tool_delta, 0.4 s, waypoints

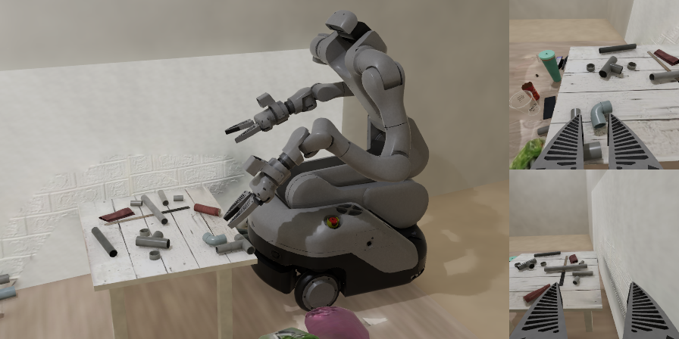R -87 628 2106, -87 37 -32, -33 2 94, 119. L -75 748 1591, -69 70 -21, -30 -1 95, 44. Camera 835, 0 34 94, 100 0 0

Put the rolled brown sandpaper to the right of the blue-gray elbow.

L506635492463493540510
